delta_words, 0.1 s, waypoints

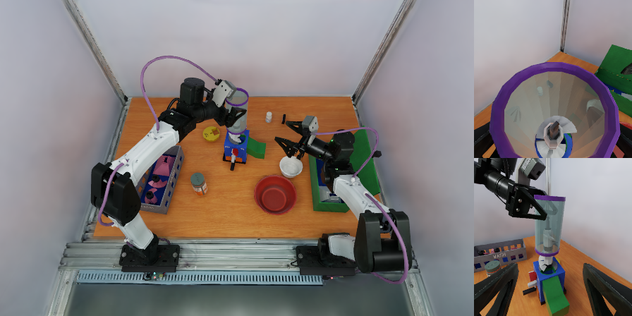R 144 679 496, -84 0 55, 55 -1 84, 68. L -13 649 586, 76 37 53, 58 -2 -82, 74. Camera 966, -1 86 51, 100 1 0

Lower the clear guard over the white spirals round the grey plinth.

R left 1 near 1 tipnear 1 open 1 L left 2 up 8 near 2 tipaway 4 close 1
